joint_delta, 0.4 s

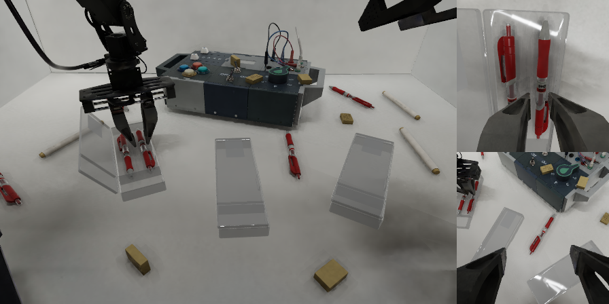R joints 30 -53 63 3 33 2, 212 -163 255, 60 41 -69, 49 -87 -9, 68. L joints -19 21 30 0 39 -43, 324 176 36, -2 0 -100, 39 -92 -1, 17. Camera -104 13 312, 81 0 -59, -1 -100 0

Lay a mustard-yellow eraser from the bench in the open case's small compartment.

L435423546525575554499
